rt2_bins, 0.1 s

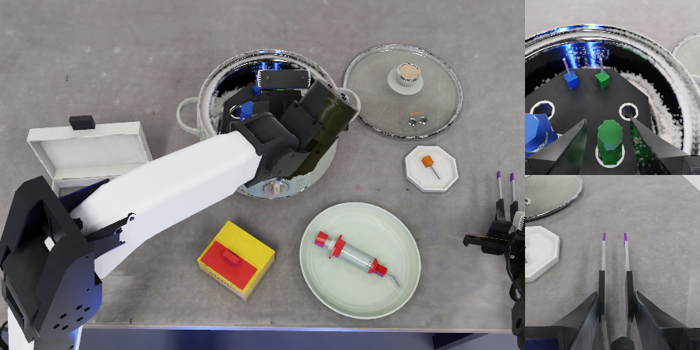R 314 -387 40, 87 -13 -47, -15 -99 0, 28. L 429 -12 155, 78 4 -62, 5 -100 -1, 34. Camera -1 5 754, 47 2 -88, 4 -100 0

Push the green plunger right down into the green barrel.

0 128 128 128 128 128 128 179 128 128 127 128 128 128 148
